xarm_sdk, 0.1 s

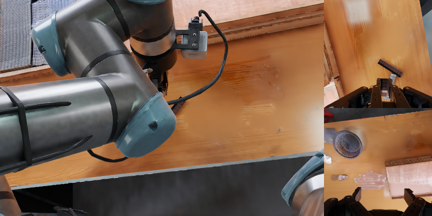R 374 -361 412, 48 1 -88, -2 100 0, 88. L 330 74 77, -1 1 -100, -100 6 1, 17. Camera 7 5 713, 39 10 -91, 4 -100 -9
right.set_servo_cartesian([373.9, -361.1, 411.9, -179.8, 28.6, -178.8])
right.set_gripper_position(849)
left.set_servo_cartesian([330.3, 74.3, 77.2, 179.6, 0.3, -93.5])
left.set_gripper_position(163)

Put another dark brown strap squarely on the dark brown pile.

right.set_gripper_position(850)
left.set_servo_cartesian([330.4, 73.5, 80.4, 179.7, 0.2, -93.5])
left.set_gripper_position(76)
